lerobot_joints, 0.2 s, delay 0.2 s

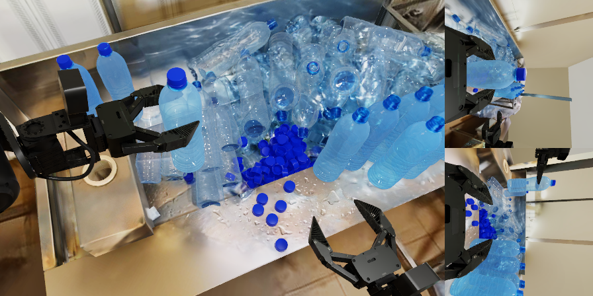R joints -30 -69 71 -113 -51 -25 -7, 467 -117 192, 72 69 -9, 69 -72 1, 95. L joints 14 57 21 -137 64 31 -10, 480 188 341, 75 -64 -18, -65 -76 0, 72. Camera 172 2 797, 47 19 -86, 38 -93 0
{"right_j1.pos": -30.2, "right_j2.pos": -69.4, "right_j3.pos": 71.4, "right_j4.pos": -112.9, "right_j5.pos": -51.2, "right_j6.pos": -25.1, "right_j7.pos": -6.6, "right_grip.pos": 100, "left_j1.pos": 14.2, "left_j2.pos": 57.5, "left_j3.pos": 20.9, "left_j4.pos": -136.6, "left_j5.pos": 64.5, "left_j6.pos": 31.5, "left_j7.pos": -10.0, "left_grip.pos": 76}

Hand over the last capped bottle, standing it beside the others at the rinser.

{"right_j1.pos": -29.3, "right_j2.pos": -68.1, "right_j3.pos": 72.3, "right_j4.pos": -111.2, "right_j5.pos": -50.4, "right_j6.pos": -25.5, "right_j7.pos": -6.0, "right_grip.pos": 100, "left_j1.pos": 18.9, "left_j2.pos": 54.0, "left_j3.pos": 27.8, "left_j4.pos": -138.0, "left_j5.pos": 63.4, "left_j6.pos": 33.4, "left_j7.pos": -10.9, "left_grip.pos": 33}
